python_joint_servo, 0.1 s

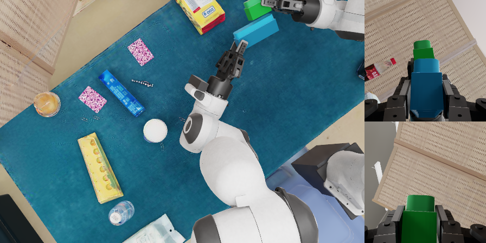R joints 6 26 -32 -133 116 70 -127, 585 -245 285, 58 77 28, 44 -1 -90, 30. L joints -30 23 8 -137 -144 88 56, 529 -123 256, 47 -84 28, -50 1 87, 29. Camera 362 183 1224, 8 -5 -100, -57 -82 -1
right.servo_j([0.108, 0.449, -0.561, -2.323, 2.023, 1.221, -2.216])
right.gripper.move(0.030)
left.servo_j([-0.517, 0.399, 0.136, -2.393, -2.515, 1.537, 0.970])
left.gripper.move(0.029)

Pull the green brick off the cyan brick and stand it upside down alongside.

right.servo_j([0.134, 0.383, -0.605, -2.284, 1.909, 1.372, -2.033])
right.gripper.move(0.000)
left.servo_j([-0.511, 0.316, 0.172, -2.416, -2.404, 1.685, 0.868])
left.gripper.move(0.000)
